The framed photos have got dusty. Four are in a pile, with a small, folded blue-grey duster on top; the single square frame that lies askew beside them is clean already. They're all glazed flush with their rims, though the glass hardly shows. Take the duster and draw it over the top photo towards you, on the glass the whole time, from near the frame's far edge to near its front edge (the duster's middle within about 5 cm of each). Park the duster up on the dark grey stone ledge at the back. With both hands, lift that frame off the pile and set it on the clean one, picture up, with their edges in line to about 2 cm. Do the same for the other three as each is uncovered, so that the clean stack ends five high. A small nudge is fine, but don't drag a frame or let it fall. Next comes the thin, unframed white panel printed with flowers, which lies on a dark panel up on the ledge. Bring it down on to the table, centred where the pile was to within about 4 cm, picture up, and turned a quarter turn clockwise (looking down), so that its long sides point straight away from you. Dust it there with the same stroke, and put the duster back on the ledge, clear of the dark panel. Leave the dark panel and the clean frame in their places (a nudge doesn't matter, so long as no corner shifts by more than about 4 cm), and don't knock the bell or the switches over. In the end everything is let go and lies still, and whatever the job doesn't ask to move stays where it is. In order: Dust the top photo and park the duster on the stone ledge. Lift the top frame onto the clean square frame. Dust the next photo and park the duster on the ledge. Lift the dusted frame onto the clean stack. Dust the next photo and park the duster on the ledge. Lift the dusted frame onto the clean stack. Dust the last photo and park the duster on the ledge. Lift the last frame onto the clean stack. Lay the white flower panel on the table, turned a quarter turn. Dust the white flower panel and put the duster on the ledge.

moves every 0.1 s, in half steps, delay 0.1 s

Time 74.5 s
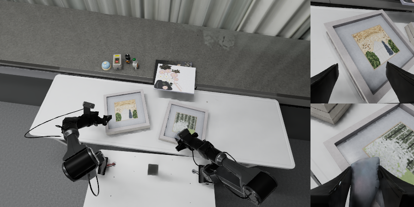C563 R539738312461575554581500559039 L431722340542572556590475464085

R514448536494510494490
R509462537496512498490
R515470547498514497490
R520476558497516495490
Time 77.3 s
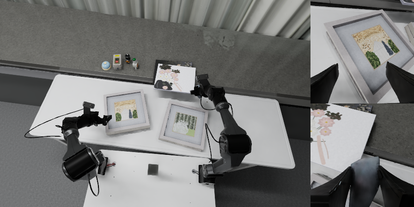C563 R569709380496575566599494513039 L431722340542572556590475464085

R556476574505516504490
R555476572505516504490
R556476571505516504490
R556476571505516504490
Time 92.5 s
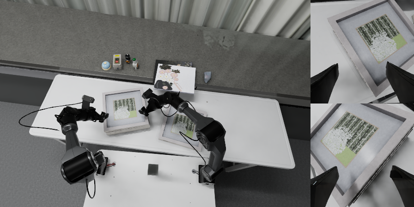C563 R488721353440577522560525576086 L428715340533583545591485462085

R523484521506508501490 L514510496490500485500
R549486533503514498490 L514510496490500485500
R572484542501520494495 L512510497491500486500
R583486545498522494500 L509508499495500492500
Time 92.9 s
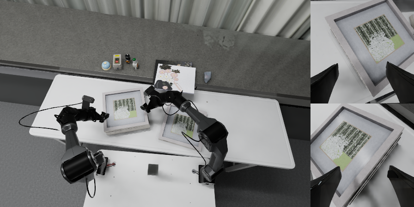C563 R491716358441575529564522574076 L429715340536583543591481463085

R583488542498522494500 L504506500
R579486540498520494500 L502504499
R579484540498522494500
R579484540498522494500
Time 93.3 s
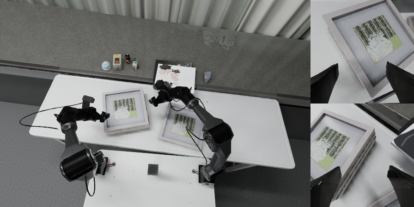C563 R503713364446576536572520567076 L429716340537582542590478463085

R581482541501522494500
R582482543501522494500
R582482543501522494500
R581480541501524494500
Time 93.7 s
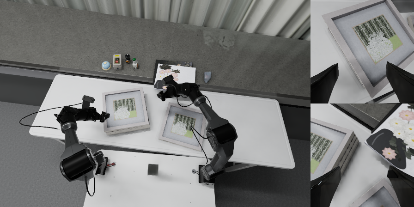C563 R517710372454577544581517556076 L429716340538582542590478463085

R581482541504524495500
R581482541504524495500
R583482542504524495500
R584482544504524495500
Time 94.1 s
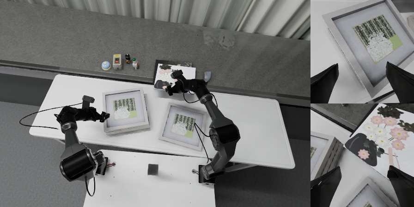C563 R529706379462577551588514546076 L429716340538582542590478463085

R586486543503524493500
R586488543503524493500
R586494543503524493500
R587500544501524494500
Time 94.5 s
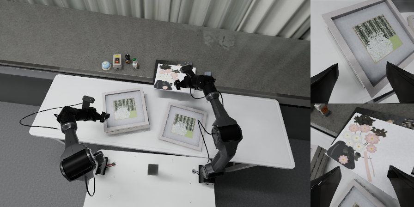C563 R542702385470576557593511534076 L429716340538582542590478463085

R587502544501524494500
R588506546501526494500
R588508546503526493500
R588508546503526493500
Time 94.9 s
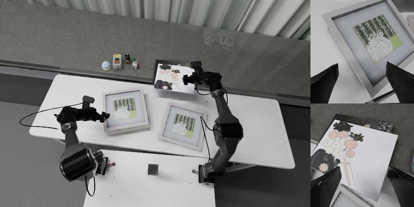C563 R556701392480576562597508522076 L429716340538582542590478463085

R589512548503524493500
R589514548503524493500
R591516547502524492500
R588522546502524492500
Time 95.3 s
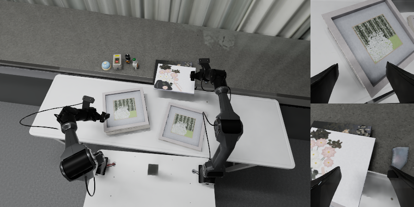C563 R569702399490576564599506509076 L429716340538582542590478463085

R587528544502522492500
R581528541503520493500
R561520533503514493500
R551514529505512492500
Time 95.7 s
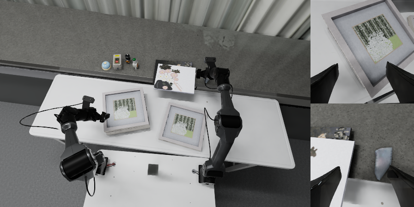C563 R580708404498577564600505497076 L429716340538582542590478463085

R546510528507510493500
R543510527507510493500
R541508524506508494500
R536502523506508494500
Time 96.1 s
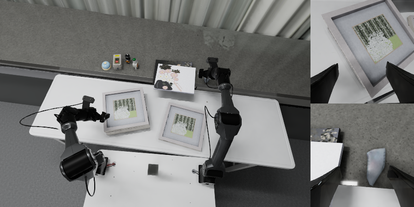C563 R585712407502578563600504493076 L429716340538582542590478463085

R531498519506506494500
R528496515506506494500
R527496513505506492500
R527496513505506492500
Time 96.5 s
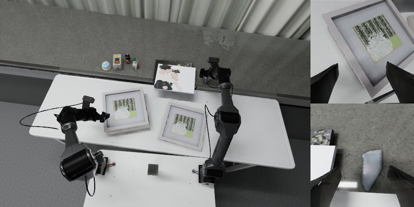C563 R588714410504578563599504490076 L429716340538582542590478463085

R527496513506504494500
R525494510506504494500
R521490508506502494500
R517486508507502493500
